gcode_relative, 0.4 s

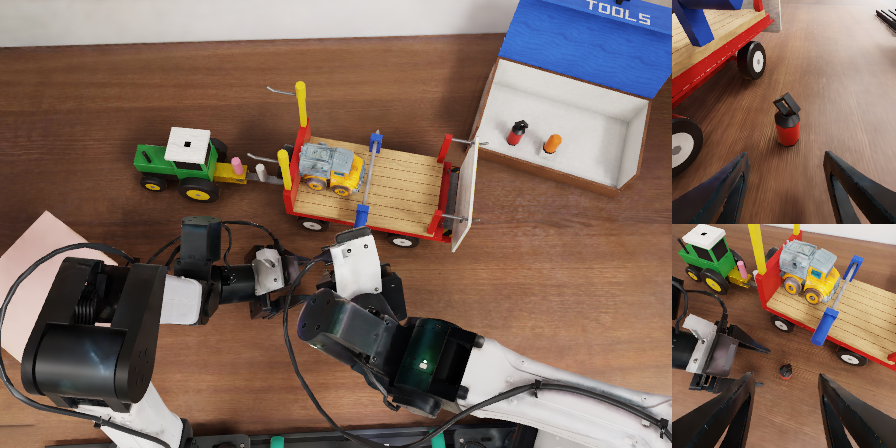R 229 5 187, 73 21 -65, 27 -96 0, 47. L 261 63 39, 13 -91 -40, -99 -13 -4, 56. Camera 23 28 898, 36 -2 -93, -4 -100 0

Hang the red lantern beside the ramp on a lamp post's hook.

T1 G91 G1 X0.0 Y0.0 Z0.0 A0.0 B0.0 C0.0 S48.4
T2 G91 G1 X2.7 Y-24.2 Z-10.0 A-0.3 B-0.2 C-0.1 S56.0
